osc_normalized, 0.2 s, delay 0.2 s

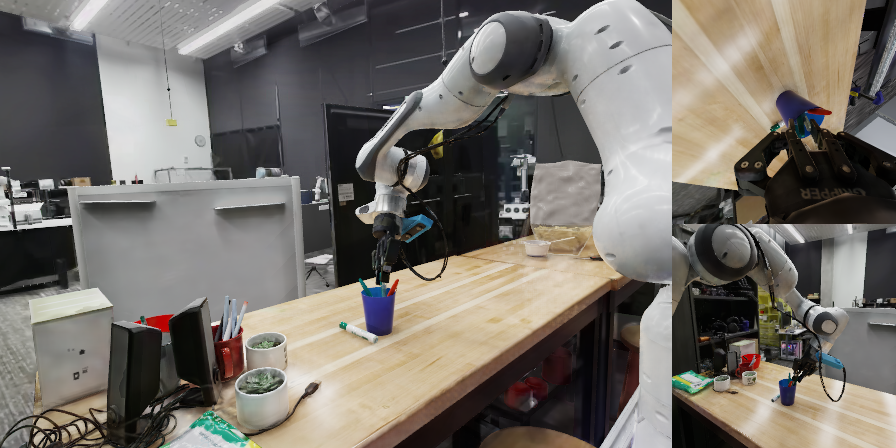R 556 -91 116, -25 45 -86, -83 36 43, 30. Camera -26 547 358, 76 -64 -12, -65 -76 -4

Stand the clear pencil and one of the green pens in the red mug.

[0.000, -0.002, -0.001, -0.002, 0.004, -0.008, 1.00]
